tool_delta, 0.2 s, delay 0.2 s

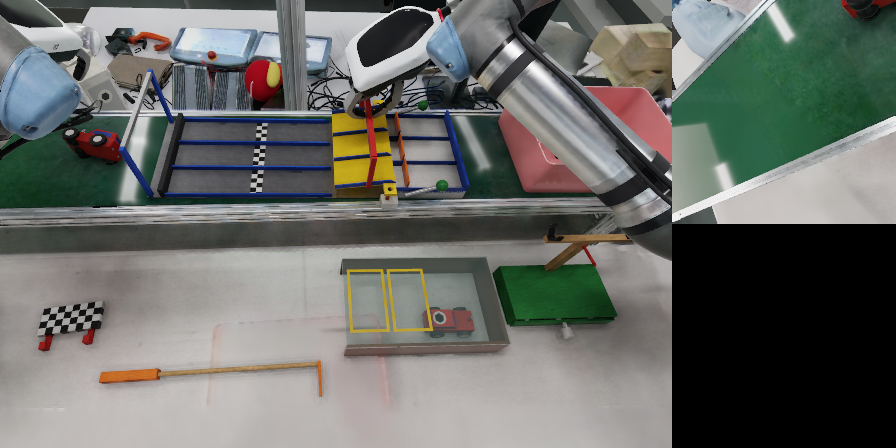R 91 500 560, 3 98 -20, -100 2 -3, 10, tips -21 125 188, -19 150 190, -17 126 121, -38 126 106, -58 118 91. L -463 445 540, -21 98 4, 23 0 97, 72, tips 5 93 200, 0 178 200, 8 123 121, 30 123 107, 51 116 93. Camera 823, 4 85 52, 100 -5 0

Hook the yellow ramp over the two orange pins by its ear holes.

R498500514500500500490i500500500 L500500500500500500498t500500500i500500500
